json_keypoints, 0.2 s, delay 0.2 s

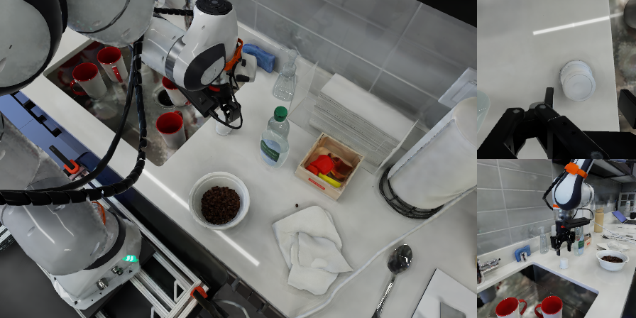R 438 32 88, -1 0 -100, 17 99 0, 68. Camera 82 -335 822, 34 29 -90, 66 -75 1
{"arm": {"points": [438.4, 31.9, 207.7, 430.0, -11.2, 87.6, 445.0, 75.8, 87.8]}}

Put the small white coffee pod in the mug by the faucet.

{"arm": {"points": [439.9, 30.7, 206.5, 431.7, -12.6, 86.5, 446.9, 74.5, 86.6]}}
